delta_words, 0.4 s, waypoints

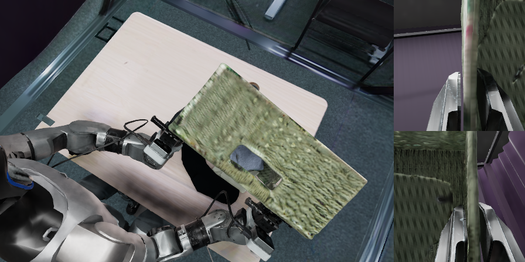R 182 469 32, 50 -80 33, 77 23 -59, 10. L -13 461 204, 50 -79 34, 77 24 -59, 11. Camera 762, 0 94 33, 100 0 0

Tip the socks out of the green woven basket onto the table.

R left 22 up 7 near 28 tipaway 5 cw 3 tipright 6 close 10 L left 18 up 4 near 19 tipaway 5 cw 2 tipright 5 close 11
